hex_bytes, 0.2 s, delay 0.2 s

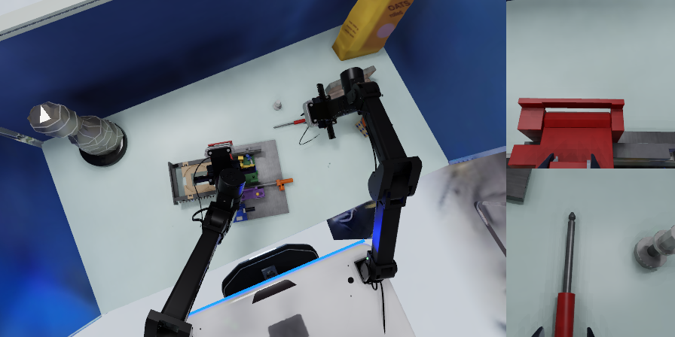R 168 932 307, -70 71 -5, -23 -16 96, 24. L -87 861 165, -13 62 77, 98 -1 17, 20. Camera 968, 0 99 15, 100 0 0

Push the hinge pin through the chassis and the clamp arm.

7E37F4841800800800B89800800800800800800FFF
